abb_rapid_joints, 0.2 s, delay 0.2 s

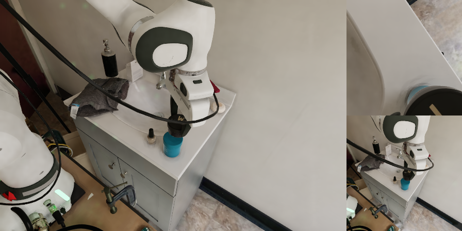R joints -22 -15 -14 -151 -7 136 51, 334 -240 128, -2 0 -100, -58 -81 1, 72. Camera -31 -419 548, 63 35 -69, 54 -84 7
MoveAbsJ [-22.2,-15.1,-13.6,-150.9,-6.7,136.3,51.4], vmax, fine, tool0;
g_MoveTo 72.0;

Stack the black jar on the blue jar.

MoveAbsJ [-22.6,-15.9,-14.1,-154.8,-7.2,140.2,51.0], vmax, fine, tool0;
g_MoveTo 31.2;
